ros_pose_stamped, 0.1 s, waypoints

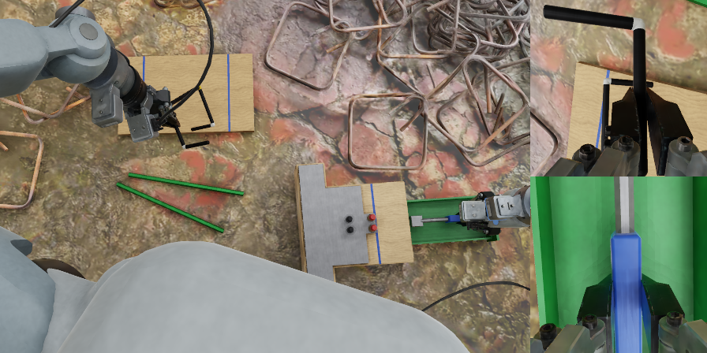R 357 -370 33, -9 23 -97, 93 37 0, 16. L 323 279 219, 0 -36 -93, -46 83 -32, 8. Camera 108 20 1174, 18 6 -98, 31 -95 0
right_pose: {position: {x: 0.3567, y: -0.3696, z: 0.0328}, orientation: {x: -0.555, y: -0.822, z: -0.071, w: 0.100}}
right_gripper: {position: 0.0160}
left_pose: {position: {x: 0.3235, y: 0.2789, z: 0.2192}, orientation: {x: 0.231, y: -0.956, z: 0.176, w: 0.042}}
left_gripper: {position: 0.0079}

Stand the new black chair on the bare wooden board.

right_pose: {position: {x: 0.3567, y: -0.3693, z: 0.0320}, orientation: {x: -0.553, y: -0.825, z: -0.067, w: 0.098}}
right_gripper: {position: 0.0000}
left_pose: {position: {x: 0.3314, y: 0.3223, z: 0.1918}, orientation: {x: 0.192, y: -0.970, z: 0.117, w: -0.096}}
left_gripper: {position: 0.0000}
